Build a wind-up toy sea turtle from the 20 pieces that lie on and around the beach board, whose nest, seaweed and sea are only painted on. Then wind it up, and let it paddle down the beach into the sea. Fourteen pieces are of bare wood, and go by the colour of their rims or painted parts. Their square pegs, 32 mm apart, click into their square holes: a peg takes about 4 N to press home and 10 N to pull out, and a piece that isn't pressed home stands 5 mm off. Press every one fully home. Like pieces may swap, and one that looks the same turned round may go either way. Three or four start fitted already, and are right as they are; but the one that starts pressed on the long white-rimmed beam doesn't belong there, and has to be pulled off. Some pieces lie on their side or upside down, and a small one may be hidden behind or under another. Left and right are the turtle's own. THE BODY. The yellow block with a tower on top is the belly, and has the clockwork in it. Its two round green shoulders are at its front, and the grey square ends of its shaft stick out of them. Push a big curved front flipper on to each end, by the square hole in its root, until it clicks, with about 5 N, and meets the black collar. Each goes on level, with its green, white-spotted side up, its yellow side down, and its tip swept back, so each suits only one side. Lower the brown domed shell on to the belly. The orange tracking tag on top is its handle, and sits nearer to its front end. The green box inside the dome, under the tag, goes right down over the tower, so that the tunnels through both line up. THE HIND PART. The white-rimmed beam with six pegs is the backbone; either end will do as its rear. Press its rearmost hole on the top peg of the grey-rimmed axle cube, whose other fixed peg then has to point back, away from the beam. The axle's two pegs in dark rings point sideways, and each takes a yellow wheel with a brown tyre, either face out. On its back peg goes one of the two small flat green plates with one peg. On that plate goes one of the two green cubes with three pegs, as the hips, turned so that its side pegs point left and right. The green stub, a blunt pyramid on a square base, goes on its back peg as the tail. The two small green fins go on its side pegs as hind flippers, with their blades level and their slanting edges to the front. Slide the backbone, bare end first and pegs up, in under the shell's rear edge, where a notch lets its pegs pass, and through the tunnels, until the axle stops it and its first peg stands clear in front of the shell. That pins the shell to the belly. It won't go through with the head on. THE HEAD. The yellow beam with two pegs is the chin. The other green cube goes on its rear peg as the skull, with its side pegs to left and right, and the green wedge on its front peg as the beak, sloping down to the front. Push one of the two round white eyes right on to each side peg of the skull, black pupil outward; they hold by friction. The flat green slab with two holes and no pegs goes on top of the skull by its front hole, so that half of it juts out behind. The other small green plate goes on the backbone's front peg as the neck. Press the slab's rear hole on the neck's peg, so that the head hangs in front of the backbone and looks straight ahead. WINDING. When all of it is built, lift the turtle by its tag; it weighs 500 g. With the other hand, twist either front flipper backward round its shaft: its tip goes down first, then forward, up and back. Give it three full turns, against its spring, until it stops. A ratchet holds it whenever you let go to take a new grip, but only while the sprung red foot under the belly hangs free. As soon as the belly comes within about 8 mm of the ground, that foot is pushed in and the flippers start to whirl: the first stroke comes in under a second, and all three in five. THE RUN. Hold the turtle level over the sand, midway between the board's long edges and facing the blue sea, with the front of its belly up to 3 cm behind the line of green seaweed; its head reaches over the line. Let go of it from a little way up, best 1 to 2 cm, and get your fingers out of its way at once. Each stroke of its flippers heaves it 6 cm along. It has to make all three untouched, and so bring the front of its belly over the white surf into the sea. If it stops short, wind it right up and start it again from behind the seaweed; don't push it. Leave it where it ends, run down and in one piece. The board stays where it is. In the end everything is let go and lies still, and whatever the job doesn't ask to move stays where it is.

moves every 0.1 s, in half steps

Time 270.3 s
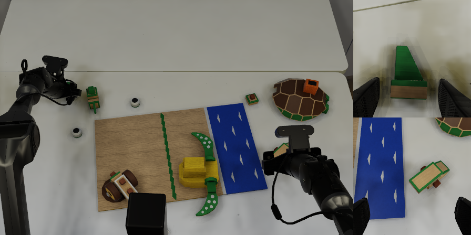C555 R567729384495577564600500508082 L417766463511586549598499479057

L505512512
L504508506
L504504504
L504504500
L502502496498504502500
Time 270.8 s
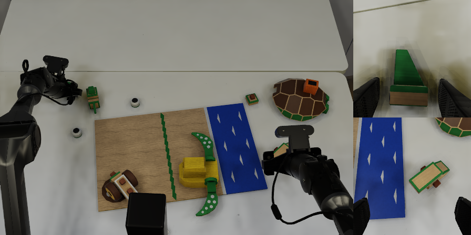C555 R567729384495577564600500508082 L417767464511586550598499479057

L504502496498504502460
L502504496498504502460
L502504496498502500460
L504504496498502500470
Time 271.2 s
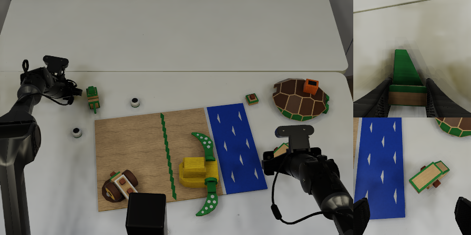C555 R567729384495577564600500508082 L417767464511586550598499479031

L502504496498502502470
L502502498498502502470
L504502498
L504502498
L502504496
L502502498
L502504498
L502504496
L502502498
L502502498
L504502496
L504502498
L502504498
L502502498
L504502496
R484506501490494503460 L502488498
R470510504480488505460 L502474498
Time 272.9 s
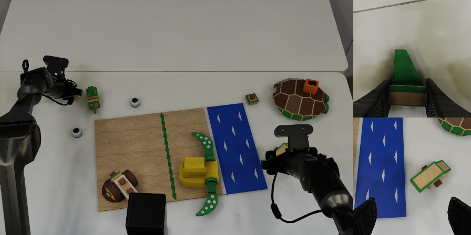C555 R566729384493579561600501510059 L417767464511586549598499479031

R450512505472480510460 L506454496500504504490
R438512503469474514476 L508436498502506506490
R426508502469468518489 L520430495509512514490
R422502500471464522500 L529434488515516521490
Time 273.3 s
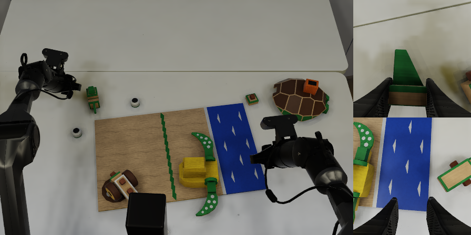C555 R556731386479587545597511523026 L418758463509585551597504476031

R418494499477460523500 L543440480522522529490
R416488497479460525500 L551446475526528533490
R416482497483460527500 L557446473528532532490
R418478497486460529500 L558442471528532532490
